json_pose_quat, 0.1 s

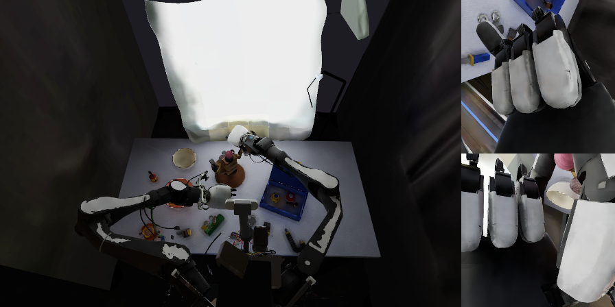R 565 -5 137, -12 11 -99, -74 -68 1, 19, tips 34 97 74, 35 51 78, 22 77 10, 38 76 -3, 52 74 -17. L 309 91 143, 0 0 -100, -3 -100 0, 33, tips 32 -97 74, 33 -38 77, 21 -71 12, 36 -70 -1, 51 -70 -13. Camera -127 9 1200, 53 3 -85, 4 -100 -2
{"right": {"position": [0.565, -0.005, 0.137], "rotation": [0.026, -0.913, 0.401, 0.075], "gripper": 0.019, "thumb": [0.034, 0.097, 0.074], "index": [0.035, 0.051, 0.078], "middle": [0.022, 0.077, 0.010], "ring": [0.038, 0.076, -0.003], "little": [0.052, 0.074, -0.017]}, "left": {"position": [0.309, 0.091, 0.143], "rotation": [0.001, -1.000, 0.013, -0.001], "gripper": 0.033, "thumb": [0.032, -0.097, 0.074], "index": [0.033, -0.038, 0.077], "middle": [0.021, -0.071, 0.012], "ring": [0.036, -0.070, -0.001], "little": [0.051, -0.070, -0.013]}}

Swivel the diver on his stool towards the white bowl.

{"right": {"position": [0.566, -0.003, 0.138], "rotation": [0.028, -0.912, 0.401, 0.079], "gripper": 0.041, "thumb": [0.033, 0.100, 0.075], "index": [0.035, 0.048, 0.079]}, "left": {"rotation": [0.002, -1.000, 0.013, -0.002], "gripper": 0.038, "thumb": [0.033, -0.097, 0.074], "index": [0.033, -0.039, 0.077]}}
